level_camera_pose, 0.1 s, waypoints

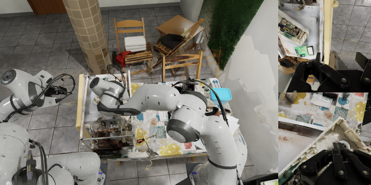R -110 973 534, 38 92 6, 29 -5 -96, 8. L -481 794 524, 8 93 36, -98 14 -14, 89. Camera 1319, -1 83 56, 100 1 0
R473743383538592506529495404008 L380698381508593536402514486089

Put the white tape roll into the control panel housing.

R474745384538592507527497404000
